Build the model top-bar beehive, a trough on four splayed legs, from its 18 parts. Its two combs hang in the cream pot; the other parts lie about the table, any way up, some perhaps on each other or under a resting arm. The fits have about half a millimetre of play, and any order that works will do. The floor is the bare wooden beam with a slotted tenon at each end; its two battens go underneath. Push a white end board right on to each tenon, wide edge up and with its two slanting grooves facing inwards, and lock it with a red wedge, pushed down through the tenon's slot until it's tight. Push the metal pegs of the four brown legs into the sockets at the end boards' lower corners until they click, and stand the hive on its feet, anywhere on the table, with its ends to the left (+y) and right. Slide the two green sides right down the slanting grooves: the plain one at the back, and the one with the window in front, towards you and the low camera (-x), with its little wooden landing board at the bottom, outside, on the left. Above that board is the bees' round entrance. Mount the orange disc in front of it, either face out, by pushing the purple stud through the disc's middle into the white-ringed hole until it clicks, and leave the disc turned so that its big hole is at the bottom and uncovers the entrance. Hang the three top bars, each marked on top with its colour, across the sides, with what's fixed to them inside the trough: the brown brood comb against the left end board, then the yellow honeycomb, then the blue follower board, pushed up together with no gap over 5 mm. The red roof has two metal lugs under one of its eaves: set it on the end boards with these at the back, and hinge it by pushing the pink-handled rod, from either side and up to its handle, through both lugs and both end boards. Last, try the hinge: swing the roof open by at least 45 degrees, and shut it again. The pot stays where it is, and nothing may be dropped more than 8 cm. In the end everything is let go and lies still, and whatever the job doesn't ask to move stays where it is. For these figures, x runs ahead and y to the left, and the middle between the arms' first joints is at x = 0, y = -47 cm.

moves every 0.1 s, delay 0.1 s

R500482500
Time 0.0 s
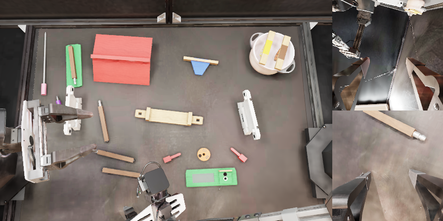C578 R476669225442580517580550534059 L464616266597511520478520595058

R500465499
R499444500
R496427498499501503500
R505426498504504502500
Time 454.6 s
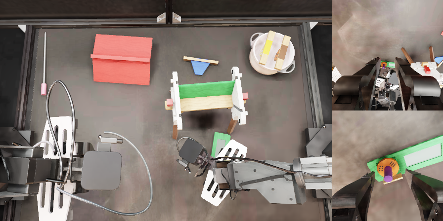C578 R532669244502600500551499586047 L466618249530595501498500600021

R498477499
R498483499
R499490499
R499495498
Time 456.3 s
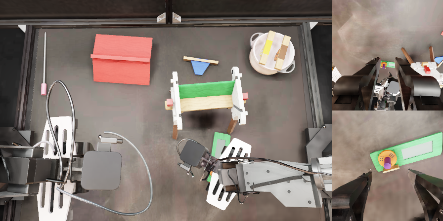C578 R532662244500600500542500591056 L466617249530595501498500600021

R523506501503479499500
R524507501503479498500
R523507501503478498500
R523507501502479498500
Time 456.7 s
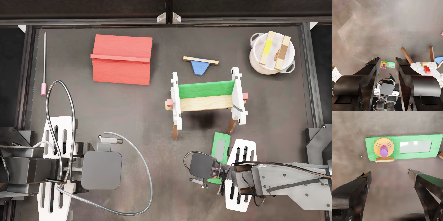C578 R540663244499600504513497599057 L466617249530595501498500600021

R523507502503479499500
R524507501503479499500
R524507501503478498500
R524508501502478498500
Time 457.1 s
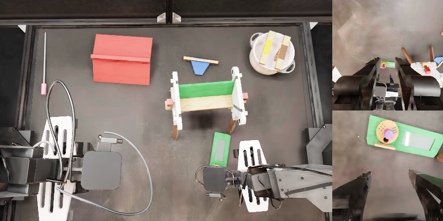C578 R547664245497600506486494599057 L466617249530595501498500600021

R525509502502479498500
R524508502503479498500
R525508501503479498500
R525509501503479497500
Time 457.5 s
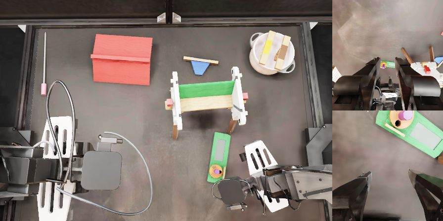C578 R553665245495600507463491592057 L466617249530595501498500600021

R523509502503479497500
R522509503502479497500
R519508504502479497500
R515507505502479497500
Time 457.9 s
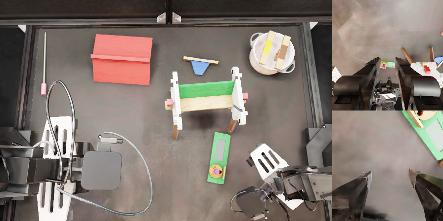C578 R559666246493599508436489576057 L466617249530595501498500600021

R509506508501479497500
R504506510501480496500
R494504514500481495500
R486502516499481494500
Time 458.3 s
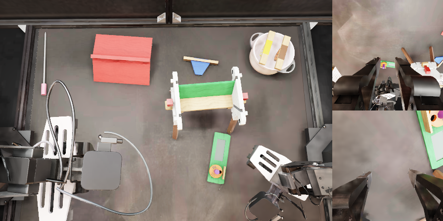C578 R559666249492599508416489554057 L466617249530595501498500600021

R476500518498483495500
R470499519497486495500
R473500515498490495500
R477500513498492495500
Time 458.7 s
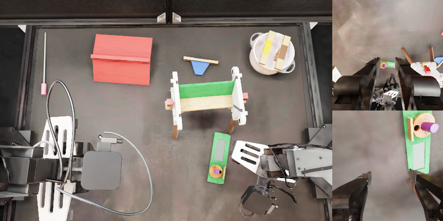C578 R549664255493600504407492535057 L466617249530595501498500600021

R481501511498493495500
R483501511498495495500
R487503509498496496500
R492503506499498497500
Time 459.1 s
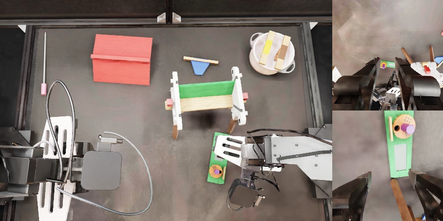C578 R542663258496600502403495525057 L466617249530595501498500600021

R494504505499499497500
R495504505499499497500
R495504505498498497500
R495503505499498497500
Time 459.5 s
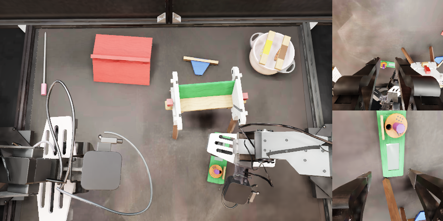C578 R538662260496600502402496522057 L466617249530595501498500600021

R495503504499499497500
R495504504499499497500
R498505504499500497500
R500505503
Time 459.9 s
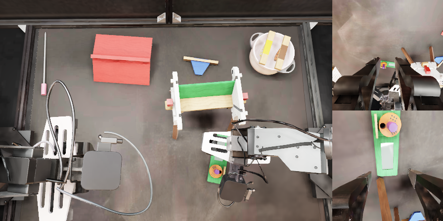C578 R536662261497600501402497519057 L466617249530595501498500600021

R502504502
R503505501
R503505501
R503505500
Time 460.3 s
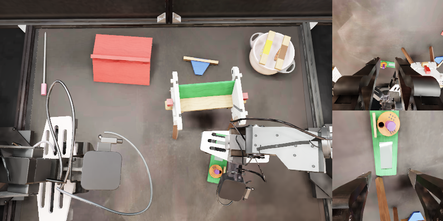C578 R536662261498600501402497519057 L466617249530595501498500600021

R502504501
R501502501
hold
hold
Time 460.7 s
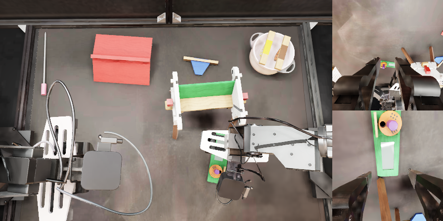C578 R536663261499600501402499520057 L466617249530595501498500600021

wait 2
R501503500
R500506500
R500507500
R501508500
R502509499
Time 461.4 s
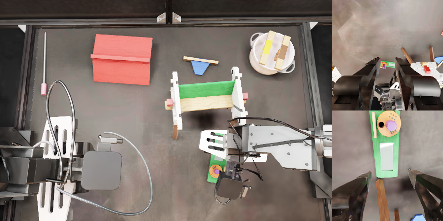C578 R536665261499600501402499520057 L466617249530595501498500600021

R504510499
R505510499
R505510499
R504510499
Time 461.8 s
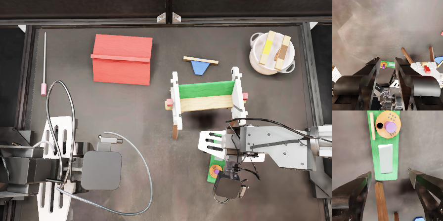C578 R536667261499600501402498520057 L466617249530595501498500600021

R505511499
R505511499
R505510499
R504510499
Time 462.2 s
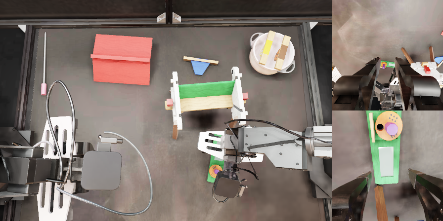C578 R536670261498600501402498520057 L466617249530595501498500600021

R505510500
R505509500
R505508500
R505509499
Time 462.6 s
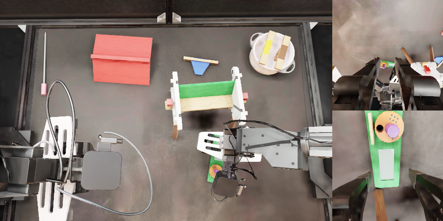C578 R535672261498600501402498520057 L466617249530595501498500600021

R505508499
R505508499
R505507500
R506507499
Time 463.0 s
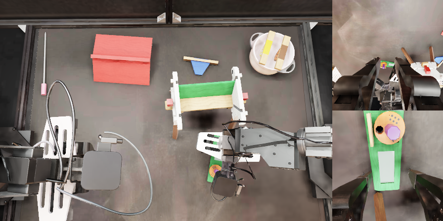C578 R535674261498600500402498520057 L466617249530595501498500600021

R505506499
R505506499
R505506500
R505507499
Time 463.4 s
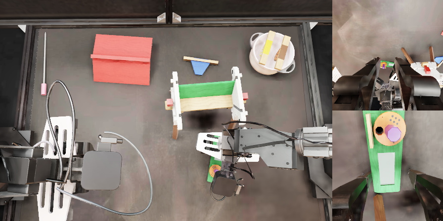C578 R535675261498600500402498520057 L466617249530595501498500600021

R500500500500500500500
hold
R500500500
hold
R500499500500500500460
R500500500500500500460
R500500500500500500460
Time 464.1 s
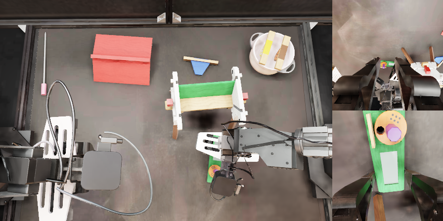C578 R535675261499600500402498520046 L466617249530595501498500600021

R500500500500500500460
R500500499500500500460
hold
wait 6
R500485500 L494508489498500498512
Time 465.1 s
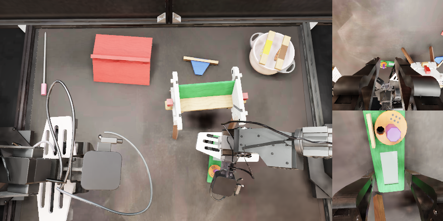C578 R535675261499600500402498520046 L466617249530595501498500600021

R499470500500501501490 L489516478497501497512
R497468500 L489514477497502497507
R493465499500506505490 L500510472494502494500
R492464499500510506490 L510507469491501491500
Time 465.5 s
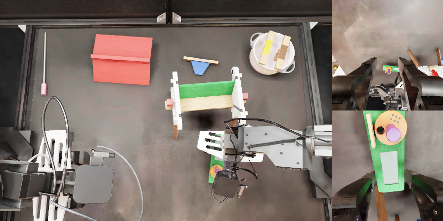C578 R535666261498600500403498523046 L463622242534594497499504600033

R489460497500511508490 L515506464489501490500
R490460496500512509490 L520501463489501490500
R491460496499512509490 L524498465488501490500
R491461496499512509490 L526498468489500491500
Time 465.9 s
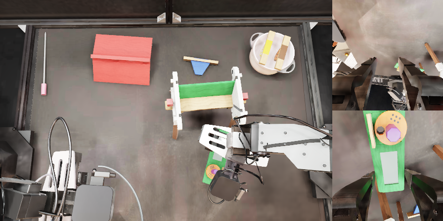C578 R532653261490599501408490538046 L470622230546587484501517598033

R493461496499512508490 L528496471489499490500
R495461496498512509490 L531493471488499489500
R495464496498512508490 L531490473488498489500
R496465497498513508490 L533487475488497489500
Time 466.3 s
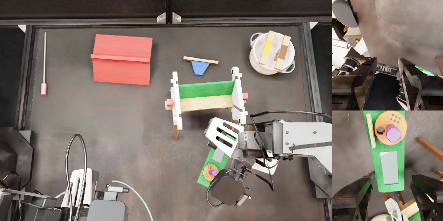C578 R531643260482598501416484551046 L479621222555580475502529596033

R498467496498513508490 L534485474488497489500
R499470497499512508490 L532486477489497490500
R499473497499513508490 L532485478489496489500
R500475498499514509490 L534483478487495488500
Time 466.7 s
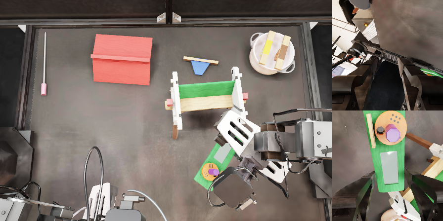C578 R531633259475597502427480565046 L489617214565568467502541591033

R499478499500512508490 L529485480489496489500
R499483500500513508490 L531484482489494489500
R500486500500515508490 L534482482487492488500
R500490499500511506490 L527484486490494490500
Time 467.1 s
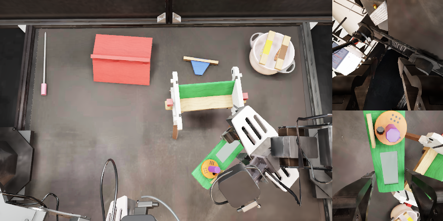C578 R531626258466594507445474579046 L502612207577553463502555583033

R500496500500512506490 L528484490490492490500
R500501501500516508490 L532484492489490489500
R499504501500518511490 L536484495487487487500
R498508500500517511490 L536486498487485488500
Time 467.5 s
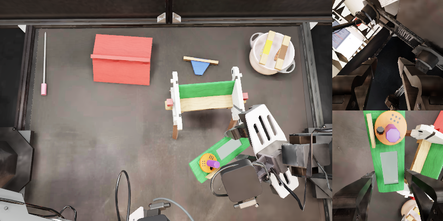C578 R531625258460591514465471589046 L512608205586538467499566575033

R496513498500516512490 L533488503488483489500
R496517496499516513490 L531490507489482489500
R496517492498513514490 L527495513490480491500
R496517490497511514490 L524498515491480492500
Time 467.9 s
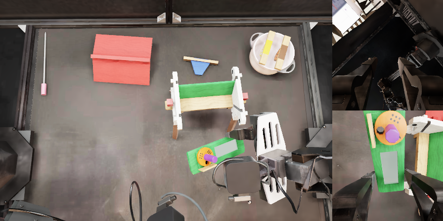C578 R530630257451584521491471595046 L523606208596524483492577564033

R497515489497508512490 L520502519493478493500
R498513488497504510490 L517504521494478494500
R499510490497502508490 L512508522495478495500
R499508491497501506490 L509510522496478495500
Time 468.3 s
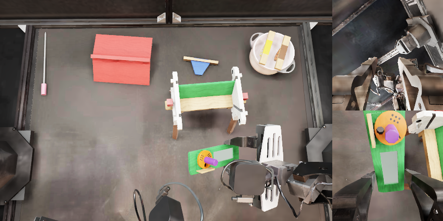C578 R530635253442579522504476597046 L529610215598517508481583553033

R499505494498500503490 L503513521498478496500
R500503497 L499514520498478497500
R500502499 L495515520499478497500
R500502499 L492518521500478498500
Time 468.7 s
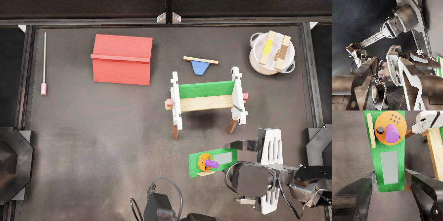C578 R529636252441578521505478597046 L529615223594515531472585544033

R500502499 L487519521501477499500
L483520519502478500500
L479520518503477501500
L477520515503478502500
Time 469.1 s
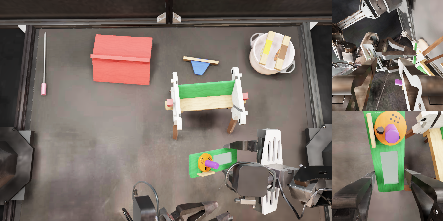C578 R529636252440578520505478597046 L523625231579514559460585533033

L474518514504478503500
L474517514505478503500
L475514513506479504500
L477512510507479505500
